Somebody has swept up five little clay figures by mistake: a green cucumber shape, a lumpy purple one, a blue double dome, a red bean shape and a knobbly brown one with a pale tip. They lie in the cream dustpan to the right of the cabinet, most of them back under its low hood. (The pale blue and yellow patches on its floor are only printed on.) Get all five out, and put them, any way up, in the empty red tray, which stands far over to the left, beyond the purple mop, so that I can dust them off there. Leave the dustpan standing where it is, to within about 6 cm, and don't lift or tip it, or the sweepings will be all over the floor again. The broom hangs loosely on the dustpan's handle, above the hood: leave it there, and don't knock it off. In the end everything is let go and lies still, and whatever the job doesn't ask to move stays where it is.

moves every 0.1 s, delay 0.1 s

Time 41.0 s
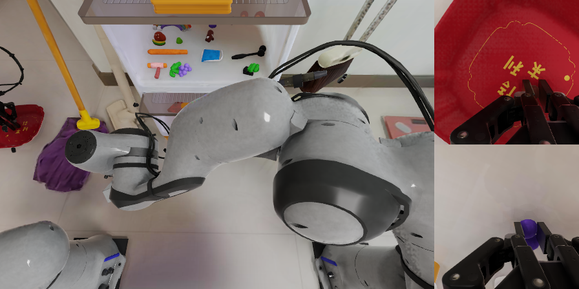C564 R429675312492598519408500460025e540560278 L292676360513597480423497436016e369564304

R495510500 L506499508501499497490
R497505500 L505499506
R498500501 L504499504
L503499502
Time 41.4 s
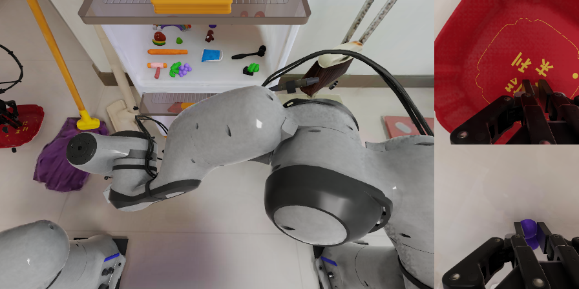C564 R427678312492598518408500460025e538563278 L293676362515597481424499435016e368565304

L502499501
R502500500
R502500500
R502500500
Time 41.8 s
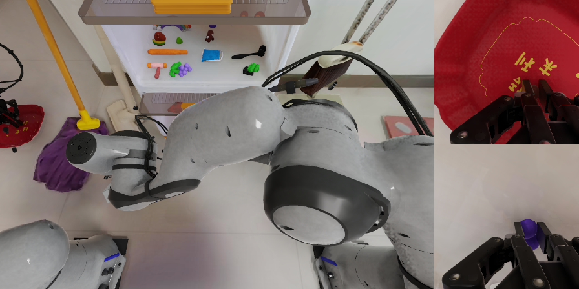C564 R427678312492598518408500460025e538564278 L294676363516597481424500435016e368565304

R502500500
R502500500
R502500500
R502500499
R502500499
R502500499
R502500499
R502500499
R502500499
R502500499
R502499499500500500520 L500499499500500500514
R502499500500500500520 L500499499500500500513
R502498500500500500520 L500498499500500500513
R501496500500500500511 L499497499
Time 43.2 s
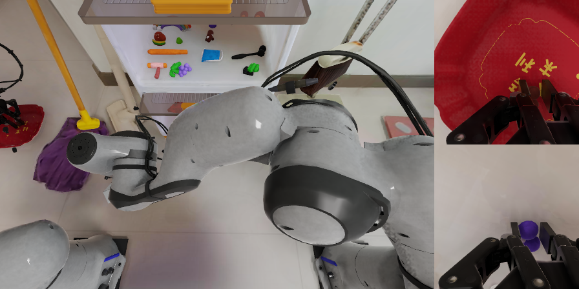C564 R427678312492598518408500460037e538564278 L294677362516597481424500435026e368565304

R504485497 L500481499
R508475494 L501466499
R522465490502496497500 L510454497500500501517
R534459486503493494500 L517448492500500501517
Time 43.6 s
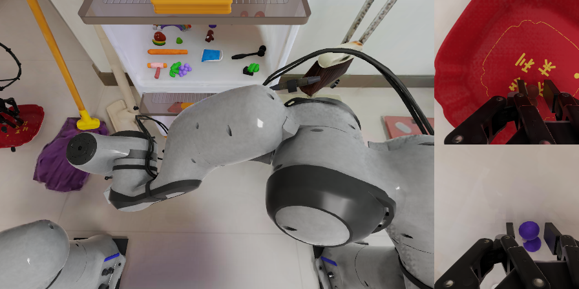C564 R428677311492598519409501459044e539561277 L294673363517597482424501435030e368563303

R546465486504488489500 L530458485499500501514
R553473487505485486500 L541471479
R546482490505486488500 L540484478
R546487493506485488500 L541492477
